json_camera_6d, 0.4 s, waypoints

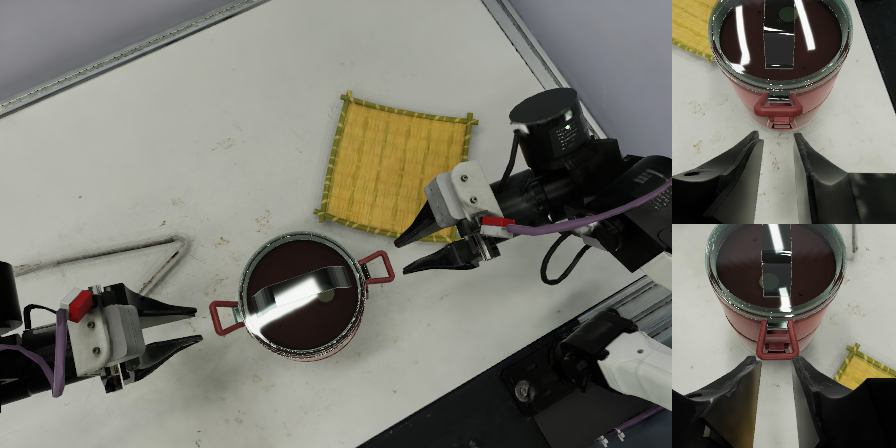R 80 32 572, -89 38 27, -31 -92 25, 22. L -158 109 553, 88 -19 43, 33 91 -26, 22. Camera 775, 1 -27 -96
{"right": {"position": [0.080, 0.032, 0.572], "rotation": [-0.339, -0.137, -0.931, -0.314, -0.916, 0.249], "gripper": 0.022}, "left": {"position": [-0.158, 0.109, 0.553], "rotation": [0.336, -0.372, -0.865, 0.326, 0.908, -0.264], "gripper": 0.022}}

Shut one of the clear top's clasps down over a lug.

{"right": {"position": [0.082, 0.034, 0.575], "rotation": [-0.324, -0.152, -0.934, -0.331, -0.907, 0.262], "gripper": 0.021}, "left": {"position": [-0.158, 0.109, 0.554], "rotation": [0.331, -0.376, -0.865, 0.331, 0.905, -0.266], "gripper": 0.022}}
